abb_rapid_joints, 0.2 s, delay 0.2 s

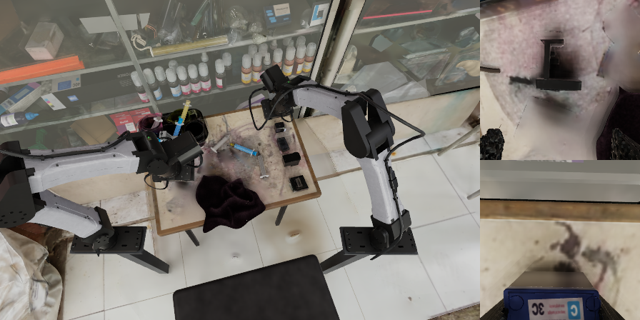R joints 35 133 104 -38 8 19, 456 -108 25, 41 11 -91, 25 -97 -1, 42. L joints -59 82 55 -53 -18 -60, 183 195 88, 34 2 -94, 4 -100 0, 70. Camera -182 1 837, 48 1 -88, 0 -100 -1
T_ROB_R: MoveAbsJ [35.3,133.0,104.4,-37.6,8.2,18.7], vmax, fine, tool0;
T_ROB_R: g_MoveTo 42.5;
T_ROB_L: MoveAbsJ [-59.0,82.1,54.9,-52.8,-17.6,-60.0], vmax, fine, tool0;
T_ROB_L: g_MoveTo 69.8;

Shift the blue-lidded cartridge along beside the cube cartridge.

T_ROB_R: MoveAbsJ [35.3,133.0,104.4,-37.2,8.4,18.7], vmax, fine, tool0;
T_ROB_R: g_MoveTo 36.4;
T_ROB_L: MoveAbsJ [-59.0,82.1,54.9,-52.8,-17.9,-60.2], vmax, fine, tool0;
T_ROB_L: g_MoveTo 69.9;
